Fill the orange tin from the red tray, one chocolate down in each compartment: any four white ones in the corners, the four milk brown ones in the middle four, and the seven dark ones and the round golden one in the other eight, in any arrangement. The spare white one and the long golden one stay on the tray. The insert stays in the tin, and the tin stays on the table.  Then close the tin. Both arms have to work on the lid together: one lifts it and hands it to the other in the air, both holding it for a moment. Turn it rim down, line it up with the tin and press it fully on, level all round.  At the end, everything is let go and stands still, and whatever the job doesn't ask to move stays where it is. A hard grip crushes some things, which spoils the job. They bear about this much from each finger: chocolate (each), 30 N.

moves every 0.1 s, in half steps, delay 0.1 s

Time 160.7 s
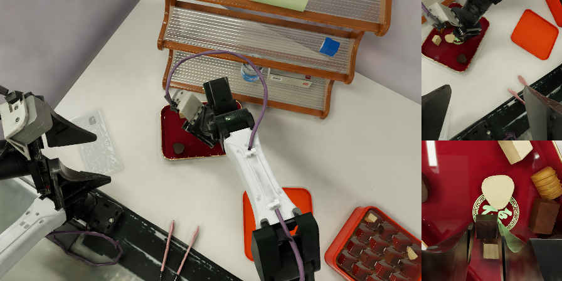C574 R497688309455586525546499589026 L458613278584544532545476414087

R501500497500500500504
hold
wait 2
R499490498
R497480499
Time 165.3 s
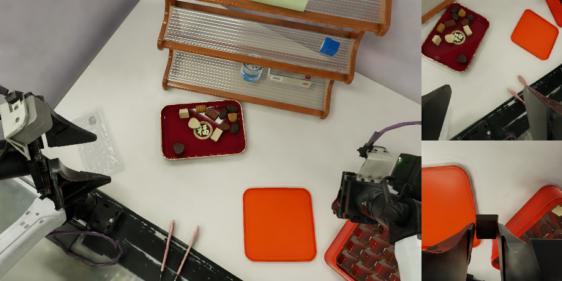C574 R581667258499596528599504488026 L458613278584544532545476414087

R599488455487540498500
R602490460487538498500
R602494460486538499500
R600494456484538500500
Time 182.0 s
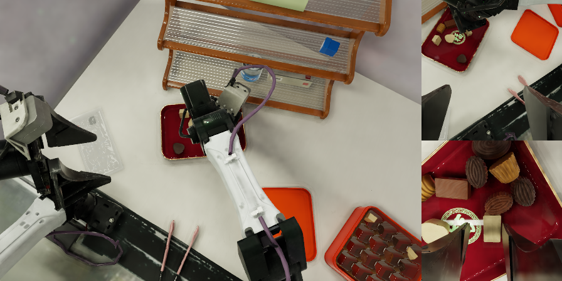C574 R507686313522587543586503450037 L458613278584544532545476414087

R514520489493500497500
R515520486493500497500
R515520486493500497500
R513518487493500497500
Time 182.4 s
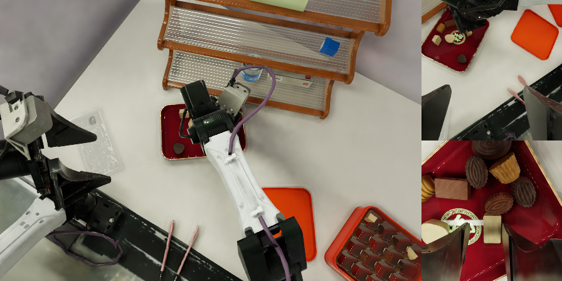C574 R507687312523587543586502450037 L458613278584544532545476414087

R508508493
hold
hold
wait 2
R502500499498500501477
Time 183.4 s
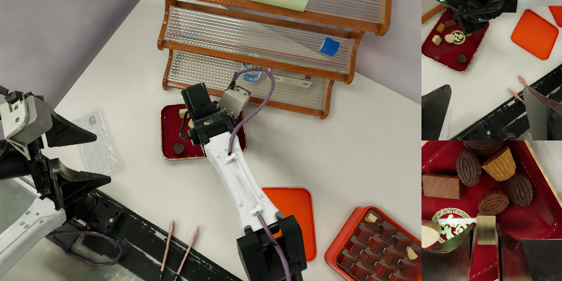C574 R508688311523588541586501450020 L458613278584544532545476414087

R502500499500500500495
R502500499498500501505
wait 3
R495490496
R490480492
R489468490500498500500
R484458493
R482438497504498502500
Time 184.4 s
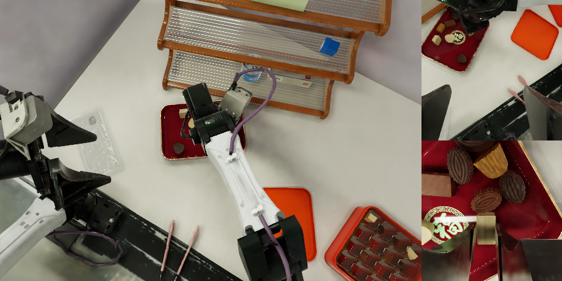C574 R509688310525589538586498449020 L458613278584544532545476414087

R484418500507498503500
R490396499509500504500
R497390490509500504500
R507396477507500503500
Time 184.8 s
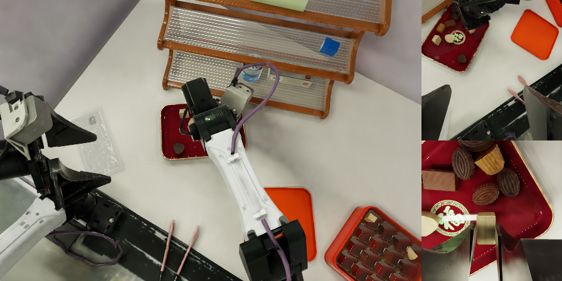C574 R509683309525589537586497450020 L458613278584544532545476414087

R517390474509500504500
R518392473514500503500
R523406465514500503500
R530428461510500501500
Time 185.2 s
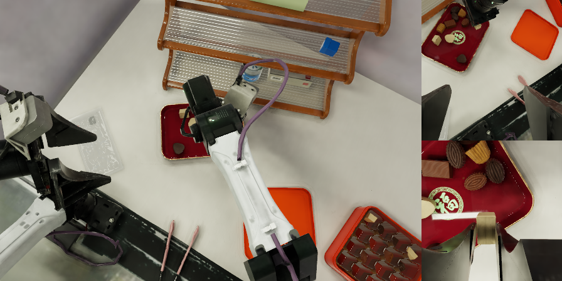C574 R512672304525589537586496450020 L458613278584544532545476414087

R529444464509502499500
R530452468510502501500
R531454470512502500500
R534456468513502499500
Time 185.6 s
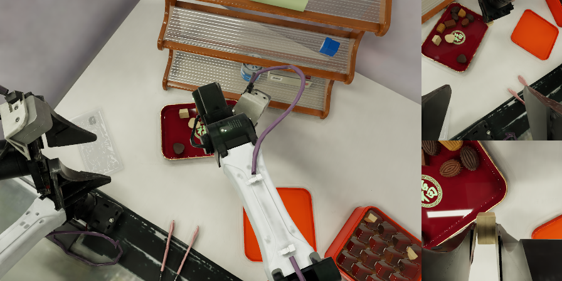C574 R517670297527590534586493449020 L458613278584544532545476414087

R535456469516502500500
R537460468517500497500
R539464467517502497500
R541466468516502495500
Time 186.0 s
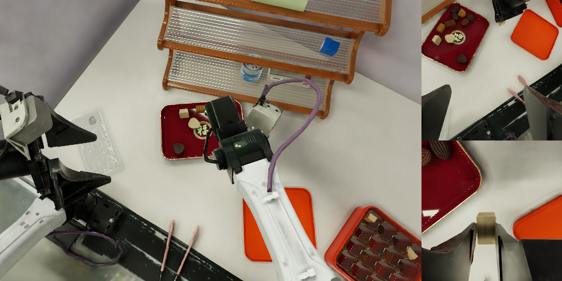C574 R523669289528590532585492449020 L458613278584544532545476414087

R544468469516502495500
R548470467515502493500
R548472464515502493500
R549472461516502492500
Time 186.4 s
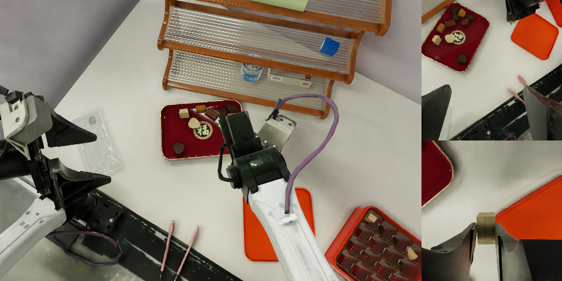C574 R530668281530590531585490448020 L458613278584544532545476414087

R551472460516502492500
R551474460515502491500
R552476462514504492500
R553478461514504492500
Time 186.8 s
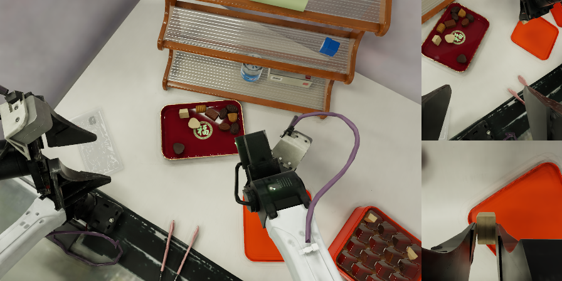C574 R538668272533589531584488447020 L458613278584544532545476414087

R557482459511502491500
R558482456513502490500
R557482459513502490500
R557482459512502488500
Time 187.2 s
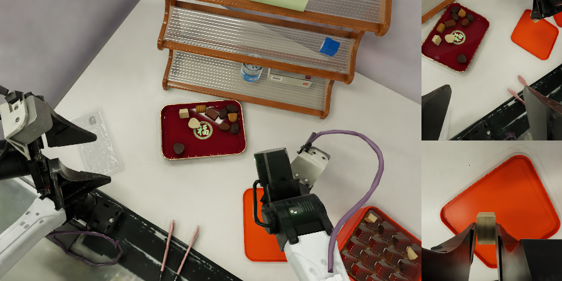C574 R546667263535588530583486446020 L458613278584544532545476414087

R559484458510502489500
R560486457510502489500
R562488456509500488500
R562488456509500488500
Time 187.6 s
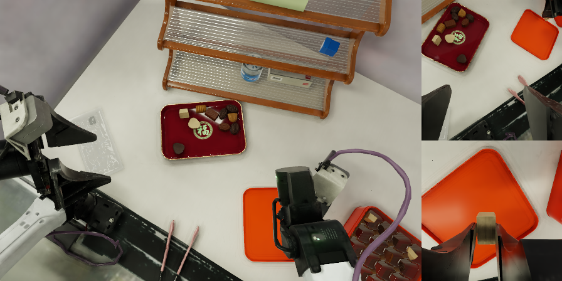C574 R555667254538588529581483444020 L458613278584544532545476414087

R563488457509500488500
R565488456509500488500
R565490456506500487500
R566490455506498487500
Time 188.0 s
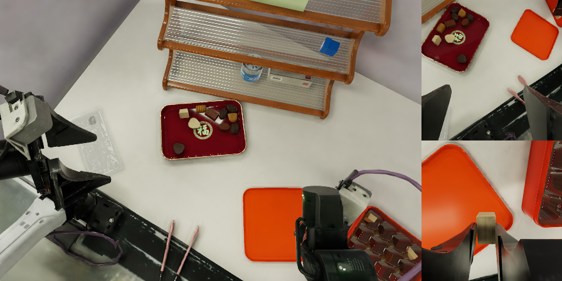C574 R566666244542586528579480442020 L458613278584544532545476414087

R566492455506498487500
R568494454506498487500
R566492455504496488500
R564492459505494490500
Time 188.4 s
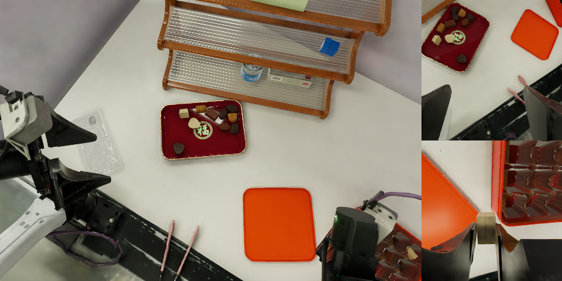C574 R576666236547584526576476440020 L458613278584544532545476414087

R562494463505492492500
R557496466505490492500
R555496471507490491500
R553496475507490491500
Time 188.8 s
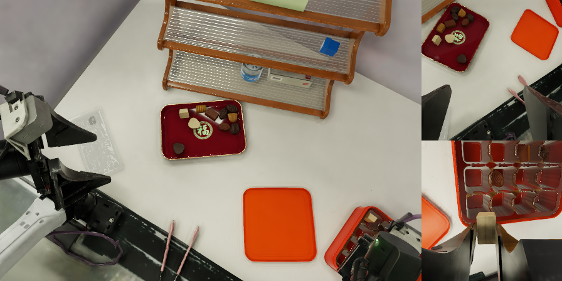C574 R586665226551583523574472438020 L458613278584544532545476414087

R552496478507490491500
R553494480507490491500
R554494481507488489500
R556494480507488489500
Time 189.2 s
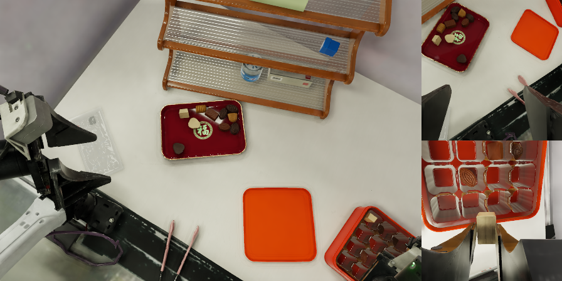C574 R595665218553583520572469438020 L458613278584544532545476414087

R557492482509488488500
R555492486509488488500
R549492492509488488500
R541492499509486488500
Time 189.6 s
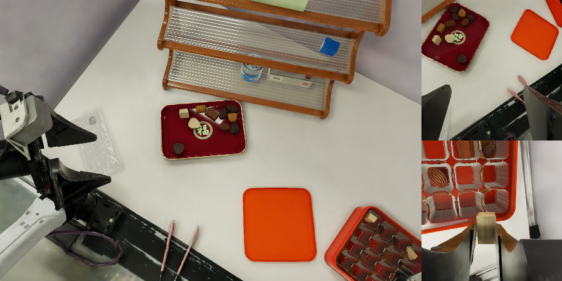C574 R602665211554582519571467437020 L458613278584544532545476414087

R531492509507488489500
R526498512508488490500
R523504512508490490500
R524508509509492492500
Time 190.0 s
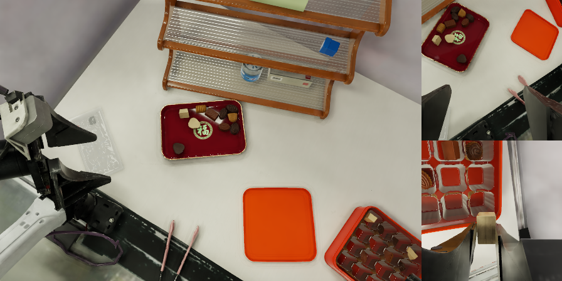C574 R606665208556581520572465439020 L458613278584544532545476414087

R523510507508494493500
R523506512509494492500
R523506512509494492500
R522506513509494492500
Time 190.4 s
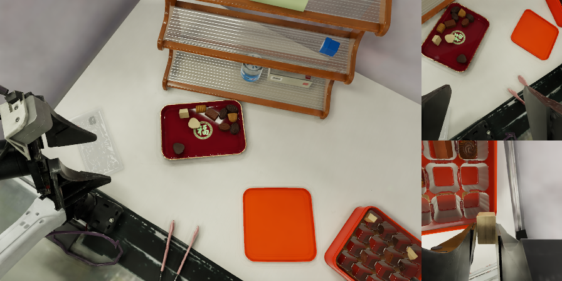C574 R608667206556581520572465440020 L458613278584544532545476414087

R518502515509494492500
R514500520509494492500
R512496521509494492500
R511498519509496492500
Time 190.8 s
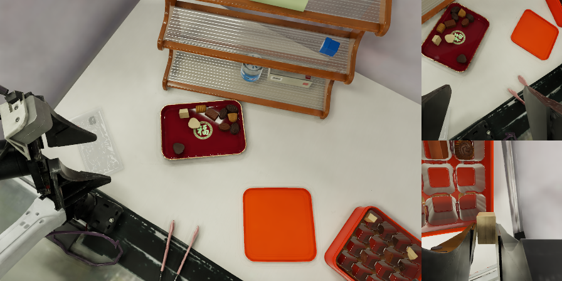C574 R609668205556580520572465440020 L458613278584544532545476414087

R509498518508496493500
R509498518508496493500
R508496516508496493500
R507494512507498496500
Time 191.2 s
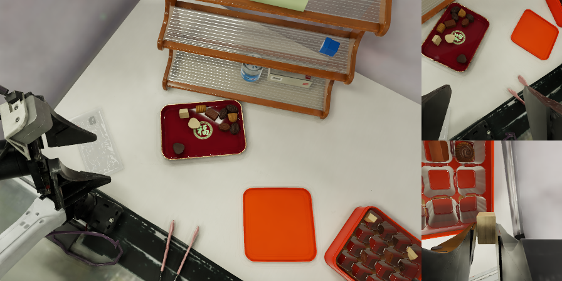C574 R610668206557579521572465440020 L458613278584544532545476414087

R505494509505498497500
R503496505
R501496502
hold
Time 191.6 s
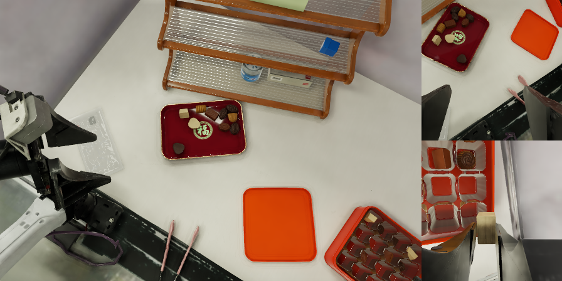C574 R611668208558578524572465440020 L458613278584544532545476414087

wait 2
R497504502
R496508505500498500500
R497512507
R497516507
R498518508499496498500
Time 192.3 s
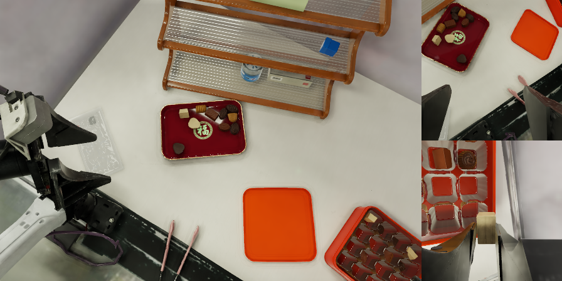C574 R611668208558578524572465440020 L458613278584544532545476414087

R498516508
R498518508
R500518507
R501518506
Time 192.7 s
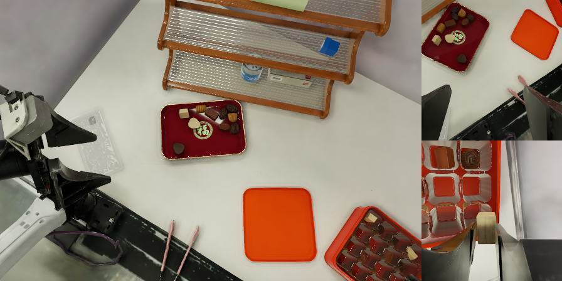C574 R610671208558578525573465441020 L458613278584544532545476414087

R501520506
R501520506
R500520504
R500522504
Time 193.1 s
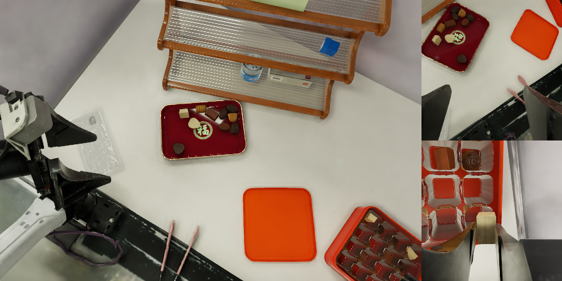C574 R610673208558577525572465441020 L458613278584544532545476414087

R500524504
R500522504
R500524504
R500522504
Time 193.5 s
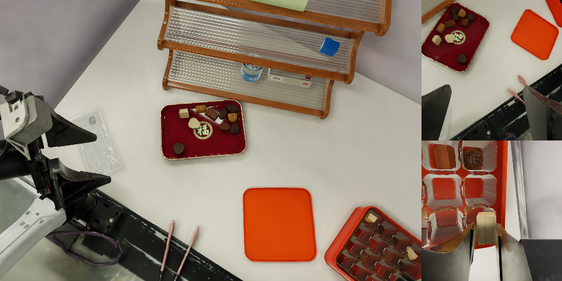C574 R610675208558577525572465441020 L458613278584544532545476414087

R500520504
R499514503
R500508504
R500506504
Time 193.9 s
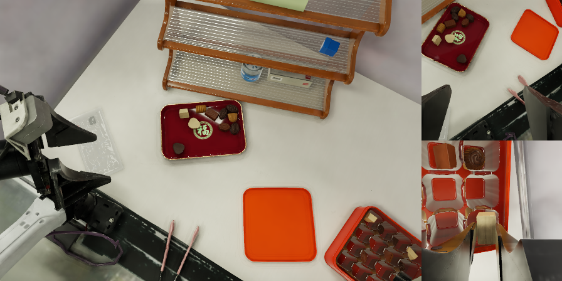C574 R610677208558577525572465441020 L458613278584544532545476414087

R499508503
R498508504
R497508502
R497506502
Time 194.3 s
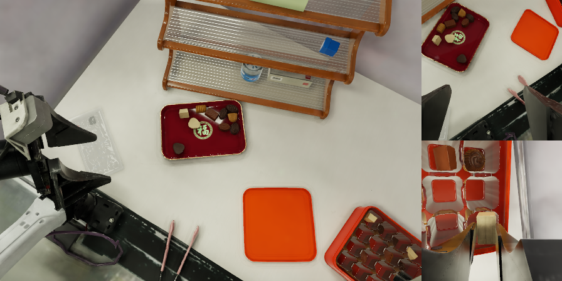C574 R611677209558577526573465441020 L458613278584544532545476414087

hold
hold
hold
hold
R499500498500502500514
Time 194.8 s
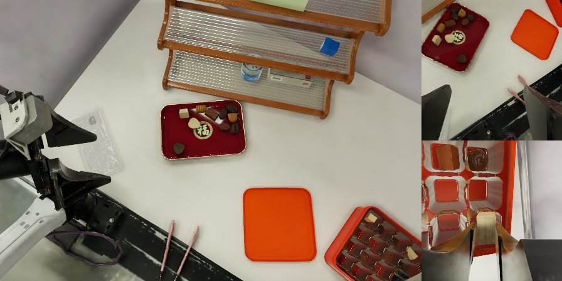C574 R610678209558578526573465442021 L458613278584544532545476414087

R501500497500502500505
hold
R501500497500500500494
hold
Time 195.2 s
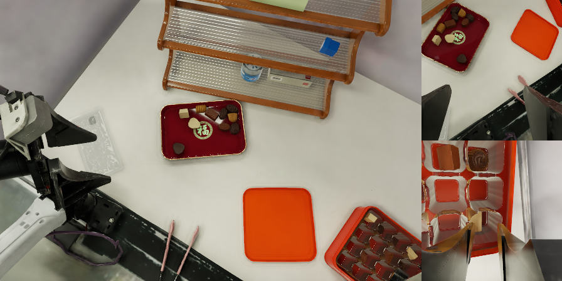C574 R610678209558578526573465442026 L458613278584544532545476414087

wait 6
R498488501
R498478501
R500466500
R503456501
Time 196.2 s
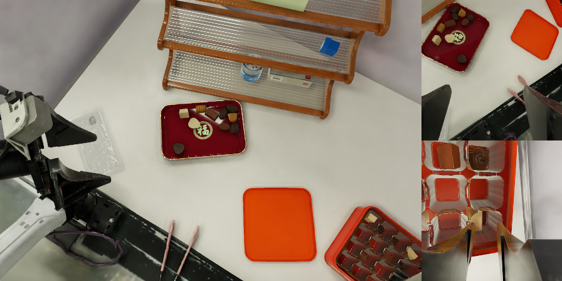C574 R610678209557578526574465442025 L458613278584544532545476414087

R505434504
R505420509
R491420520502496499500
R475430529503494501500
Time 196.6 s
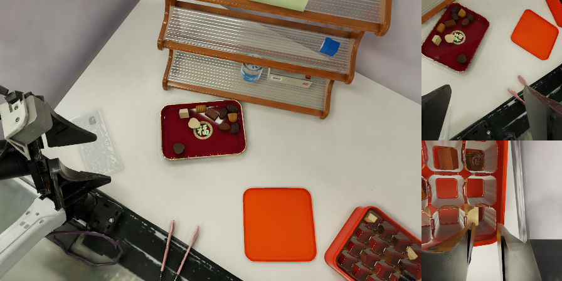C574 R610671209558577526573465442025 L458613278584544532545476414087

R458448539500490504500
R452456541500492504500
R450460542500492504500
R451460543502492503500
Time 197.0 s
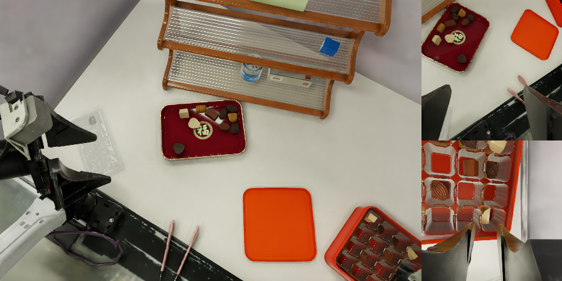C574 R605665216554578532579466449025 L458613278584544532545476414087

R448466550505488504500
R444470555505486504500
R443476560507482503514
R442476563507480503514
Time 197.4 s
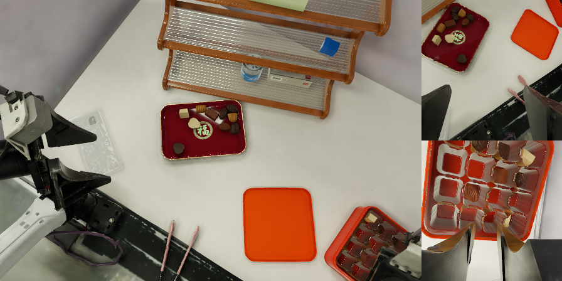C574 R596664225547579538585469458026 L458613278584544532545476414087

R443476565508480505510
R444478566508480505500
R444480569508478505500
R443482572508478505500
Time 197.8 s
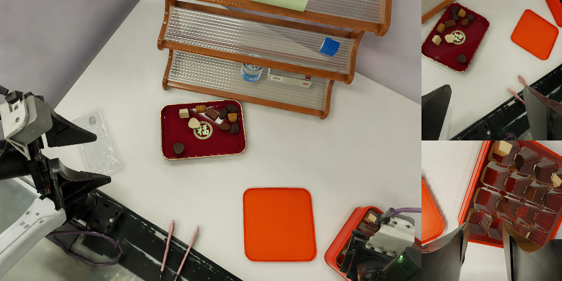C574 R585664234538580546592473471038 L458613278584544532545476414087

R445478575509476504500
R446472584512476504500
R445472587515476505500
R440472590516474507500
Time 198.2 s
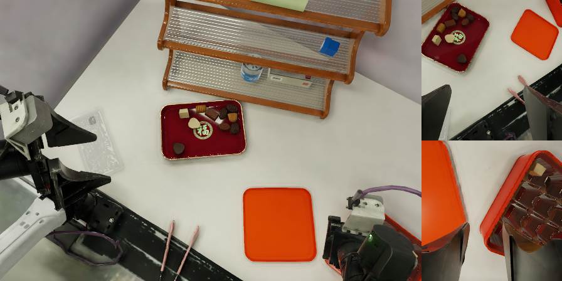C574 R576665243528581551596475486038 L458613278584544532545476414087

R437474589514474508500
R435474590514472508500
R435474593515472510500
R434474591515472510500
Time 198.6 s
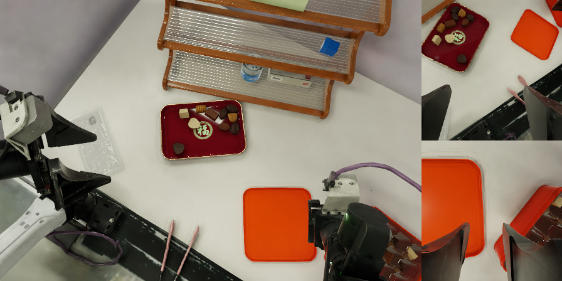C574 R567665253518581555598478500038 L458613278584544532545476414087

R432474592513470511500
R429474592512470509500
R431474591512470509500
R432476588512470509500
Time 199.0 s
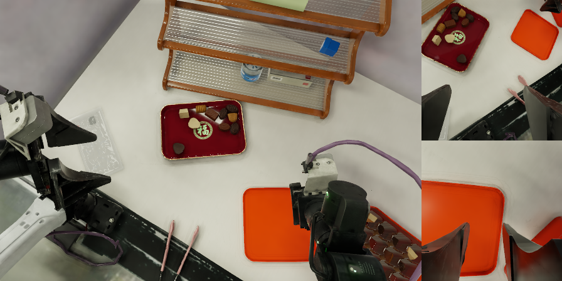C574 R558666264507581558598483513038 L458613278584544532545476414087

R434478584512470509500
R433478582511468507500
R432478581511468507500
R432478581510468508500
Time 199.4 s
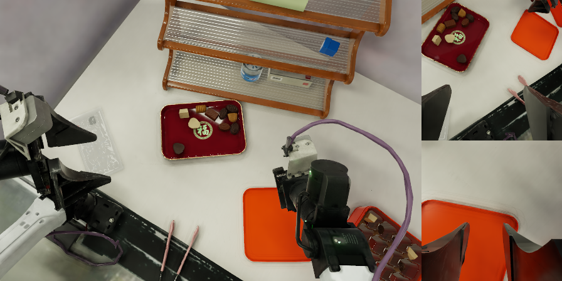C574 R550667273496580559596486526038 L458613278584544532545476414087

R433478578510470508500
R432480576510470508500
R432482574508470509500
R431482572508470509500
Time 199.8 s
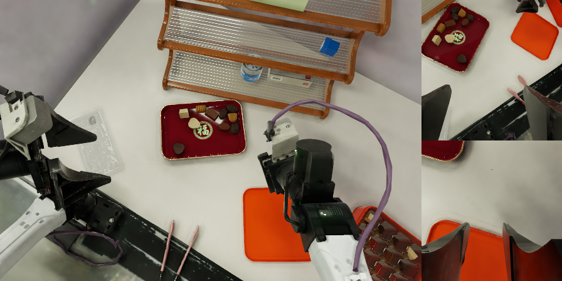C574 R542668283486580559592489538038 L458613278584544532545476414087

R433482571507470508500
R433484566507472508500
R432484565505470509500
R433486559505472509500
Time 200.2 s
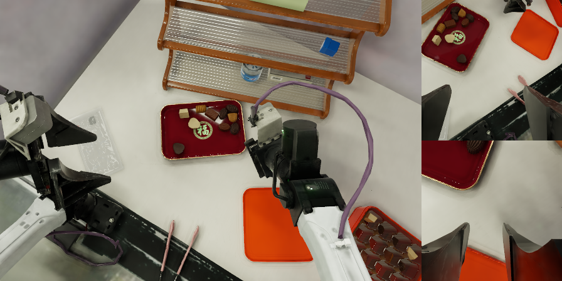C574 R534668292477579557587491548038 L458613278584544532545476414087

R435488558502472508500
R435490551501472509500
R434490549500472507500
R435492544500472507500
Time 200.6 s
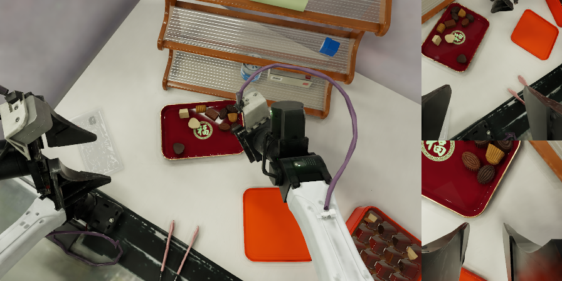C574 R527669301468577556581492557038 L458613278584544532545476414087

R436492541498472508500
R437494538498472508500
R438494537498472508500
R438496533497474507500
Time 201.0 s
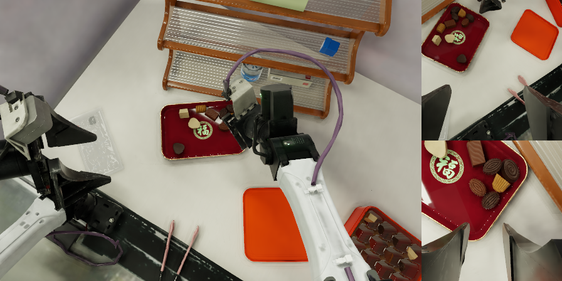C574 R521669309461576552575494566038 L458613278584544532545476414087

R439496530497474507500
R439496527497474507500
R443498525497476507500
R446500523495478508500
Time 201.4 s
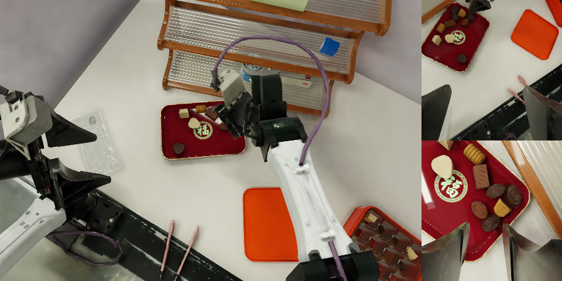C574 R515670316455575549569495572038 L458613278584544532545476414087

R445504521495478508500
R447508520494480506500
R447514516494482506500
R451514511496484505500
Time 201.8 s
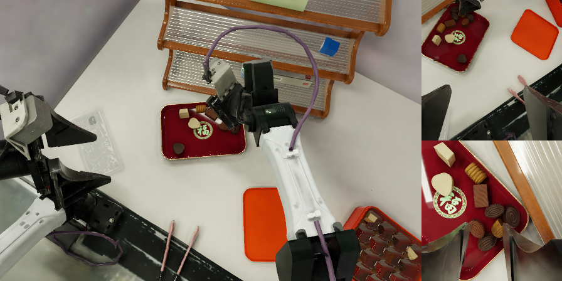C574 R510672322450574545564496577038 L458613278584544532545476414087

R456512505496486505500
R463508504496490505500
R467502503498492504500
R469502502498492504500
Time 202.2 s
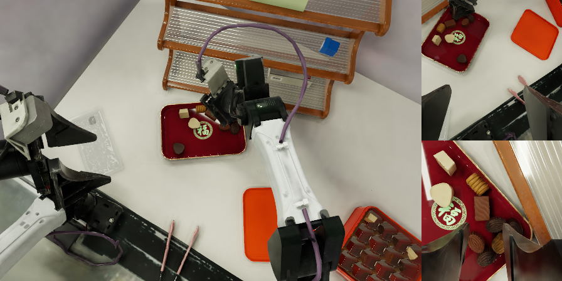C574 R507676324448574543561497579038 L458613278584544532545476414087

R468504501498492504500
R469504502498492504500
R469506502498492504500
R471500499498494504500
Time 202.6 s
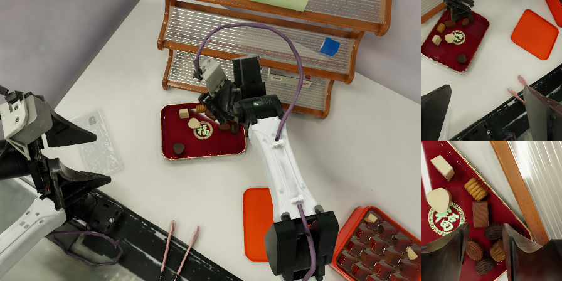C574 R505678326448574542560497580038 L458613278584544532545476414087

R474496495498494504500
R475490494498494504500
R477490493499494505500
R477490493499494505500
